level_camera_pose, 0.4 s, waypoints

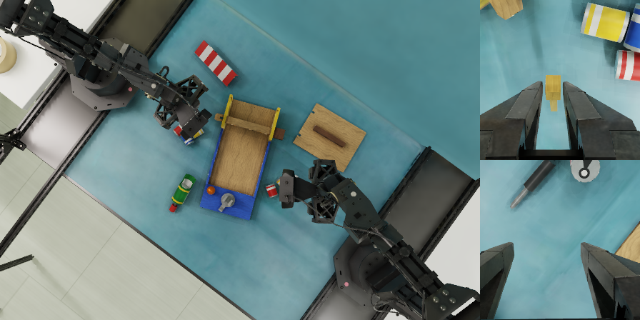R 200 948 -23, -8 100 -2, 4 3 100, 48. L -126 995 201, 29 96 -7, -72 17 -67, 10. Camera 1068, 0 100 6, 100 0 0
R550737244492600498504503600048 L468749300529596493428517433010

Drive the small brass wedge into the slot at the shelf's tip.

R541744251489599493447500585048 L476740300569567474460506408000
